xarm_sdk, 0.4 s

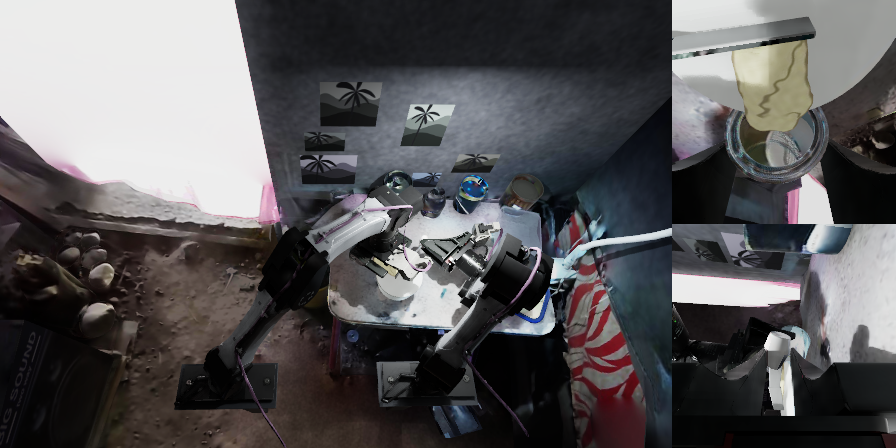R 319 -252 82, 75 66 -5, 4 -12 -99, 22. L 305 -106 56, -8 -7 -99, -75 66 2, 71. Camera -124 8 975, 49 -3 -87, -2 -100 2
right.set_servo_cartesian([319.1, -251.6, 82.3, -92.9, -6.9, -48.1])
right.set_gripper_position(214)
left.set_servo_cartesian([304.9, -105.9, 55.9, 178.9, -6.0, -131.1])
left.set_gripper_position(696)

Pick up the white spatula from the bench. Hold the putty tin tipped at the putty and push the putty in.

right.set_servo_cartesian([333.3, -238.6, 78.0, -93.0, -4.8, -49.3])
right.set_gripper_position(0)
left.set_gripper_position(292)
